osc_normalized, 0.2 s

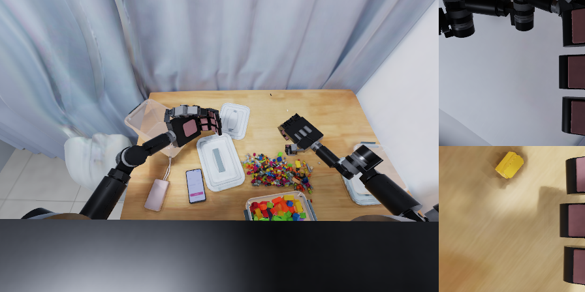R 639 -352 53, 14 75 -65, 96 -27 -11, 43, tips -25 91 162, -29 133 161, -37 156 139, -34 174 112. L 582 36 334, 61 -45 65, -6 79 61, 44, tips -22 -98 158, -30 -142 158, -36 -163 134, -36 -181 106. Base. Camera 114 1 904, 50 1 -86, 1 -100 0

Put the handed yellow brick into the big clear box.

[0.011, -0.041, -0.016, -0.039, -0.039, 0.015, 0.28, 0.000, 0.000, 0.000, 0.000, 0.000, 0.000, 0.000, 0.000, 0.000, 0.000, 0.000, 0.000, 0.000, 0.000, 0.000, 0.000, 0.000, 0.000, 0.29, 0.000, 0.000, 0.000, 0.000, 0.000, 0.000, 0.000, 0.000, 0.000, 0.000, 0.000, 0.000, 0.000, 0.000, 0.000]
